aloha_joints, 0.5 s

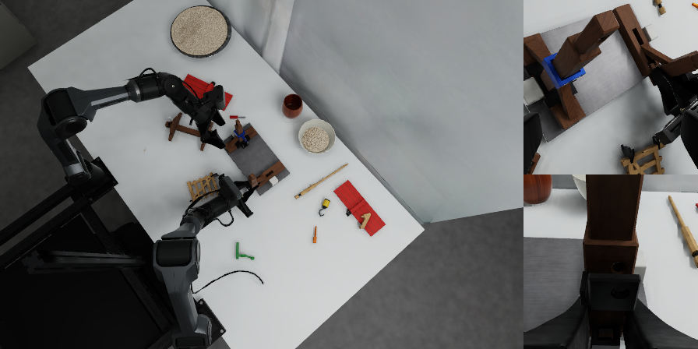R joints 52 128 -53 64 -60 -22, 394 -65 47, 93 -4 -35, -4 -100 0, 22. L joints -10 109 -80 -41 53 39, 411 108 150, 20 -61 -77, -50 -74 45, 99. Camera 259 -277 1132, 16 20 -97, 77 -64 0
[-0.174, 1.897, -1.403, -0.724, 0.927, 0.681, 0.99, 0.912, 2.239, -0.928, 1.126, -1.040, -0.375, 0.22]

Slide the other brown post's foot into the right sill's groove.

[-0.174, 1.897, -1.403, -0.724, 0.927, 0.681, 1.00, 0.878, 2.250, -0.964, 1.102, -1.023, -0.400, 0.00]
